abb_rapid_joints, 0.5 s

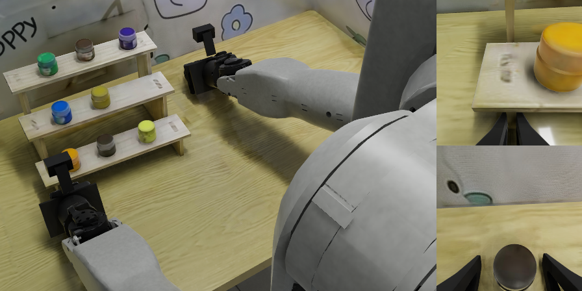R joints -26 -8 16 48 -24 -10 -17, 804 -262 16, 85 -18 -50, -21 -98 -1, 58. L joints 3 5 -7 -76 2 13 5, 673 167 22, 89 -17 -42, -19 -98 0, 8. Torso joints -240. Base. Camera -100 436 909, 54 -45 -71, -64 -77 0
T_ROB_R: MoveAbsJ [-25.8,-8.5,15.6,47.6,-24.3,-10.3,-17.2], vmax, fine, tool0;
T_ROB_R: g_MoveTo 57.6;
T_ROB_L: MoveAbsJ [3.1,4.5,-6.9,-75.6,2.3,13.1,5.4], vmax, fine, tool0;
T_ROB_L: g_MoveTo 7.8;
Set_torso [-240.0];
Set_base [0.0,0.0,0.0];

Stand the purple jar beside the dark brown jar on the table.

T_ROB_R: MoveAbsJ [-20.8,-10.1,15.5,63.2,-24.8,-20.0,-19.8], vmax, fine, tool0;
T_ROB_R: g_MoveTo 58.1;
T_ROB_L: g_MoveTo 0.0;
